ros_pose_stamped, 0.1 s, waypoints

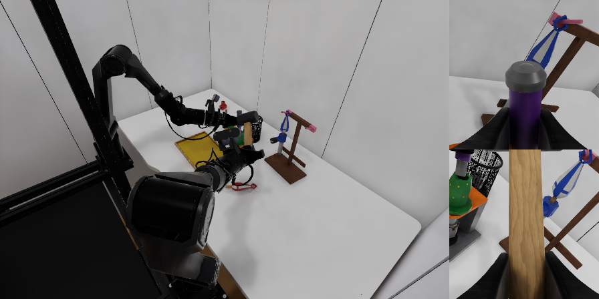R 310 -123 206, 85 40 -35, 52 -72 45, 22. L 404 34 188, 82 -56 -16, -44 -78 45, 17. Camera -83 -512 696, 46 59 -67, 79 -61 0
right_pose: {position: {x: 0.3096, y: -0.1229, z: 0.2065}, orientation: {x: 0.732, y: 0.372, z: 0.571, w: 0.019}}
right_gripper: {position: 0.0219}
left_pose: {position: {x: 0.4044, y: 0.0337, z: 0.1879}, orientation: {x: 0.760, y: -0.047, z: 0.558, w: 0.331}}
left_gripper: {position: 0.0167}

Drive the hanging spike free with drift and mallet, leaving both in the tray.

right_pose: {position: {x: 0.3121, y: -0.1222, z: 0.2202}, orientation: {x: 0.727, y: 0.359, z: 0.585, w: 0.020}}
right_gripper: {position: 0.0000}
left_pose: {position: {x: 0.4050, y: 0.0322, z: 0.1978}, orientation: {x: 0.752, y: -0.044, z: 0.567, w: 0.334}}
left_gripper: {position: 0.0000}
